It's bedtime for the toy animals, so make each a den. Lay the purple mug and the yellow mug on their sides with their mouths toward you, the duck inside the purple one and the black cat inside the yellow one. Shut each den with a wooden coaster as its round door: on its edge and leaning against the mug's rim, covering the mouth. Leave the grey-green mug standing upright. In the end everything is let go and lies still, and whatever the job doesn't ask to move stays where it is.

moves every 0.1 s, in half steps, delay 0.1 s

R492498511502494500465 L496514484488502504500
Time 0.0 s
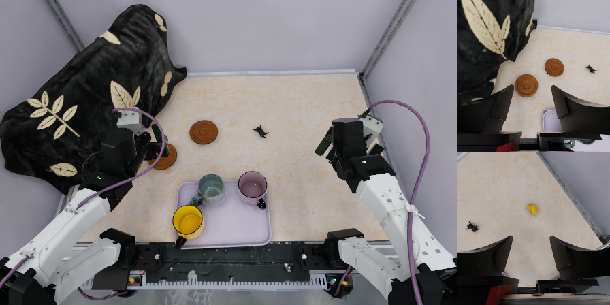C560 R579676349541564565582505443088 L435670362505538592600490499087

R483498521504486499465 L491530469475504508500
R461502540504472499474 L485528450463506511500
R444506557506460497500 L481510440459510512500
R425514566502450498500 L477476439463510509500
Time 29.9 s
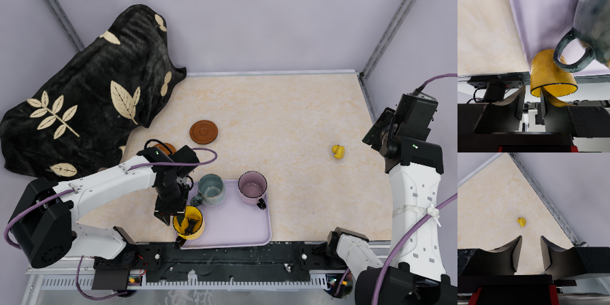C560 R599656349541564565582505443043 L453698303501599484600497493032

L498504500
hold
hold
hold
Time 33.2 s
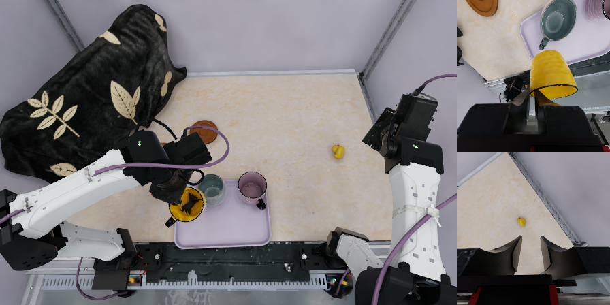C560 R599656349541564565582505443043 L459664310498597524592512462008

L579440567552534494492
L587440572553532492492
L576446564545524489492
L582448565547522487492
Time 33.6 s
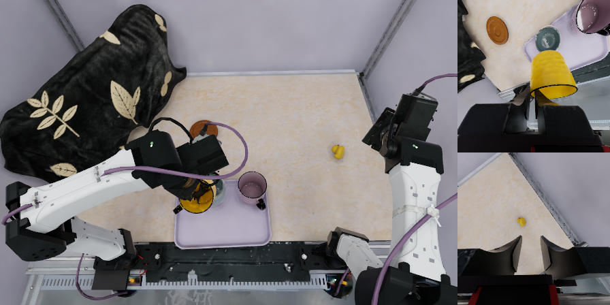C560 R599656349541564565582505443043 L467659316500591541584523450008

L587446568547522487493
L586448564547520487493
L597446569548520485493
L601446572550518483493
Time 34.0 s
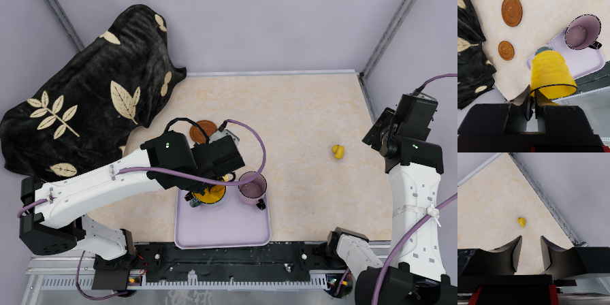C560 R599656349541564565582505443043 L475656323503584553578532446008

L601444572550518483493
L610442575552516480493
L612442577554514480493
L614440576554512480493
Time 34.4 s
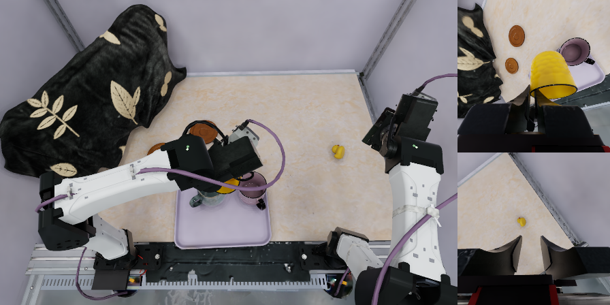C560 R599656349541564565582505443043 L486656330508576565572541444008

L617442578554510480493
L617440578556508480493
L617440578555506478493
L616442576555504478493
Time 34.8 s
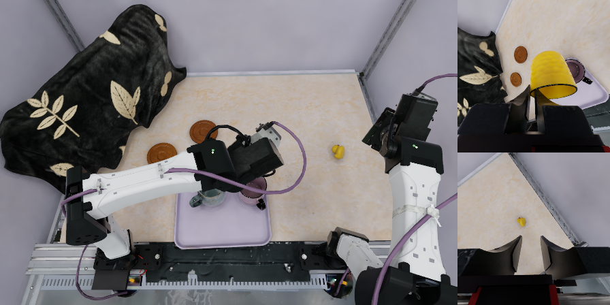C560 R599656349541564565582505443043 L498658338511565575567551446008

L614444574553502476493
L610444573553500476493
L607448571551498476493
L603448570551494474493
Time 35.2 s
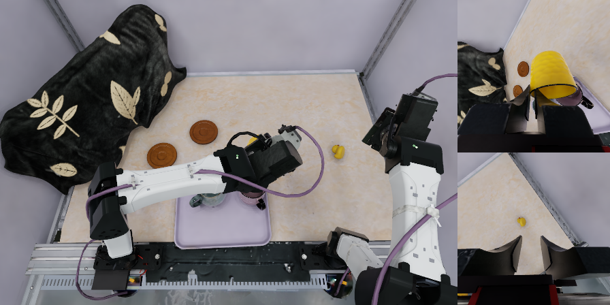C560 R599656349541564565582505443043 L511662347514553584563561451008

L599448566549492475493
L595452567549490473493
L588454566547490473493
L582454565547488473493
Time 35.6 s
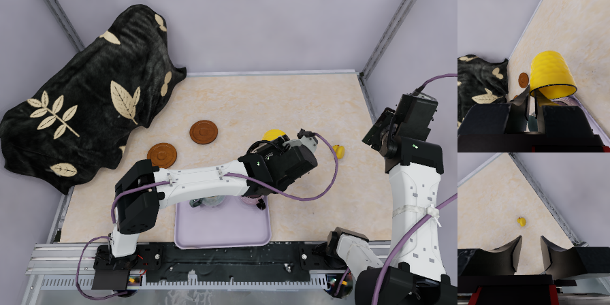C560 R599656349541564565582505443043 L523669354514541590560569459008

L578460563543486474493
L573464560540484472493
L569466559538484472493
L561474556536484472493
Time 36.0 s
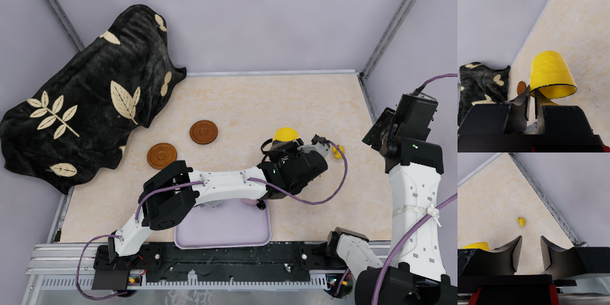C560 R599656349541564565582505443043 L534678361513530594558575468008

L556480552534484473493
L553484547530484473493
L539462535526486470493
L535466529522488469493
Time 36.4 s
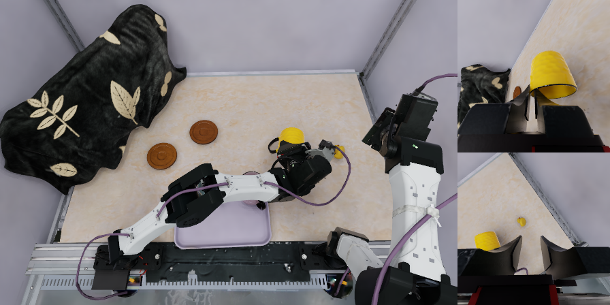C560 R599656349541564565582505443043 L541689366510522597557579476008

L528464524519488467493
L532466526519490463493
L528472522517490465493
L519474517514492472493
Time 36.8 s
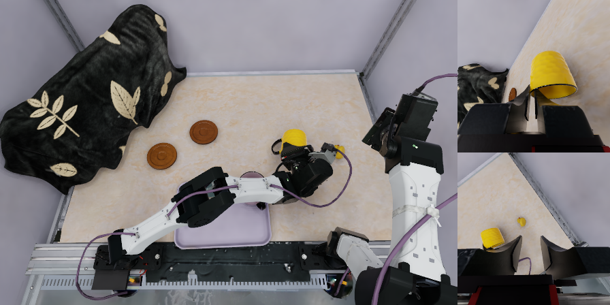C560 R599656349541564565582505443043 L544695368508519598558579480008

L514466516514492474493
L512472512511496478493
L510478511509496480493
L510482511508498483493
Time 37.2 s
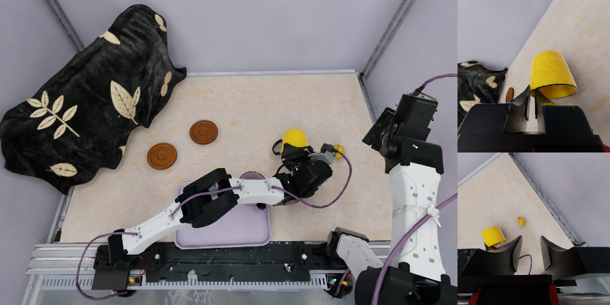C560 R599656349541564565582505443043 L545696369506516598561577483008

L510488511508498485493
L509492509506498487493
L507498509506498487493
L509498509504500489493
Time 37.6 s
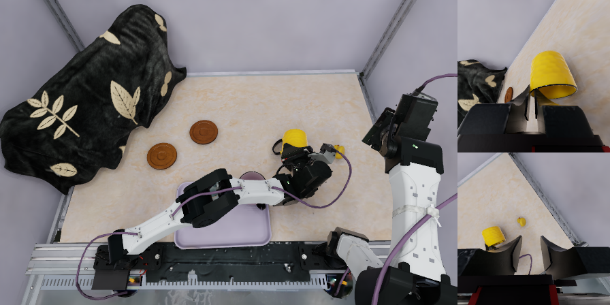C560 R599656349541564565582505443043 L545697369506515599563576485008

L509496509504500489493
L509496509503500492493
L509496509503500492493
L509496509503502492493
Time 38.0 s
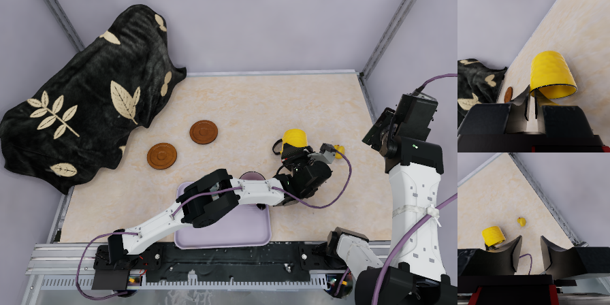C560 R599656349541564565582505443043 L545697369505515599564576485008

L509496507503502492493
L509496507503502493493
L507496507503502493493
L507496505
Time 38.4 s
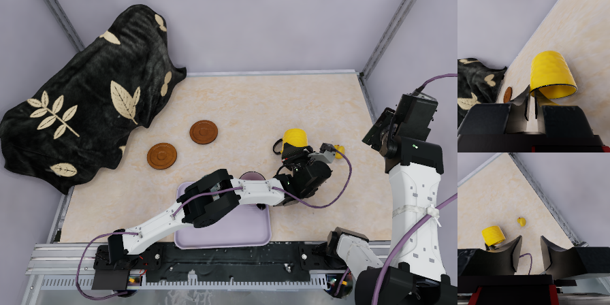C560 R599656349541564565582505443043 L545697370505514599565575486008

L505494503
L504494501
L504494499
L502494500
